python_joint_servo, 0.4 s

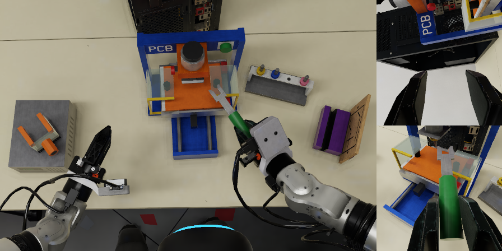R joints -62 -96 74 -43 92 1 -21, 296 -90 154, 75 50 -44, 56 -83 1, 20. L joints -23 93 -63 -36 22 26 43, 285 166 149, 91 -42 4, 11 15 -98, 41. Camera 70 13 938, 28 0 -96, 0 -100 0
right.servo_j([-1.082, -1.669, 1.283, -0.759, 1.608, 0.016, -0.372])
right.gripper.move(0.020)
left.servo_j([-0.404, 1.615, -1.100, -0.626, 0.383, 0.452, 0.753])
left.gripper.move(0.041)

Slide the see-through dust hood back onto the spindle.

right.servo_j([-0.943, -1.876, 1.379, -0.511, 1.525, -0.170, 0.108])
right.gripper.move(0.000)
left.servo_j([-0.220, 1.682, -1.146, -0.778, 0.246, 0.627, 0.975])
left.gripper.move(0.042)
